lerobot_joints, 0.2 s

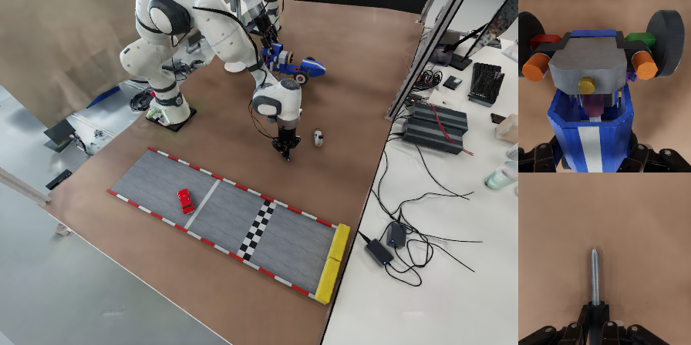R joints -6 34 9 -115 -19 151 -118, 611 -483 16, 6 -6 -100, 68 73 0, 18. L joints -33 16 -38 -121 54 129 70, 301 10 189, 49 5 -87, -8 100 2, 65. Camera 846 -1128 869, -28 48 -83, 87 49 -2
{"right_j1.pos": -5.7, "right_j2.pos": 34.3, "right_j3.pos": 9.5, "right_j4.pos": -115.2, "right_j5.pos": -19.3, "right_j6.pos": 151.5, "right_j7.pos": -117.9, "right_grip.pos": 21, "left_j1.pos": -33.1, "left_j2.pos": 16.4, "left_j3.pos": -38.2, "left_j4.pos": -121.3, "left_j5.pos": 53.7, "left_j6.pos": 129.3, "left_j7.pos": 70.3, "left_grip.pos": 74}

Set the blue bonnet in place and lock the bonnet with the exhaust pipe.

{"right_j1.pos": -5.7, "right_j2.pos": 34.3, "right_j3.pos": 9.5, "right_j4.pos": -115.2, "right_j5.pos": -19.3, "right_j6.pos": 151.5, "right_j7.pos": -117.9, "right_grip.pos": 0, "left_j1.pos": -33.5, "left_j2.pos": 17.3, "left_j3.pos": -37.8, "left_j4.pos": -121.3, "left_j5.pos": 55.3, "left_j6.pos": 129.6, "left_j7.pos": 68.7, "left_grip.pos": 29}
